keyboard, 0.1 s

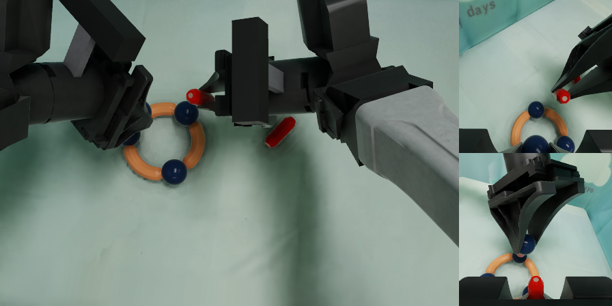R -27 555 227, -91 40 10, 0 -24 97, 14. L -114 552 208, 59 71 38, 64 -13 -76, 30. Camera 649, 0 96 28, 100 0 0

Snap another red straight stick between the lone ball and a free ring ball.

R> a3 f4 s1 k1 e1 j1 x14 L> x30
